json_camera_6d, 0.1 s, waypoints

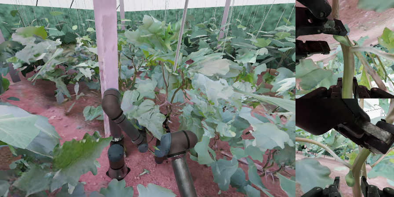R 140 244 1381, 17 -52 84, 97 -7 -24, 42. L 170 161 1360, 76 -13 64, -53 -69 49, 21. Camera 1079, 0 -89 -45
{"right": {"position": [0.140, 0.244, 1.381], "rotation": [-0.181, -0.850, -0.494, 0.969, -0.068, -0.237], "gripper": 0.042}, "left": {"position": [0.170, 0.161, 1.360], "rotation": [-0.377, 0.710, 0.594, -0.535, -0.691, 0.486], "gripper": 0.021}}

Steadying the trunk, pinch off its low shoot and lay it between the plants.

{"right": {"position": [0.139, 0.245, 1.382], "rotation": [-0.188, -0.852, -0.488, 0.968, -0.076, -0.240], "gripper": 0.042}, "left": {"position": [0.171, 0.162, 1.359], "rotation": [-0.378, 0.710, 0.595, -0.530, -0.692, 0.490], "gripper": 0.000}}
